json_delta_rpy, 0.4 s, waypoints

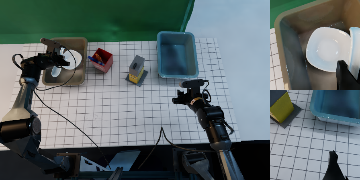R 292 -263 207, 64 8 -77, 12 -99 0, 39. L 507 327 160, 61 -5 -79, -28 -95 -16, 13. Camera 73 -32 878, 33 -2 -94, -3 -100 1

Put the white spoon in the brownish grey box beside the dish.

{"right": {"position": {"x": -0.8, "y": 0.4, "z": -0.7}, "rotation": {"roll": 0.0, "pitch": -0.1, "yaw": 0.0}, "grip": 0.40}, "left": {"position": {"x": 15.1, "y": 4.6, "z": -45.0}, "rotation": {"roll": -0.2, "pitch": -1.6, "yaw": 0.3}, "grip": 0.00}}
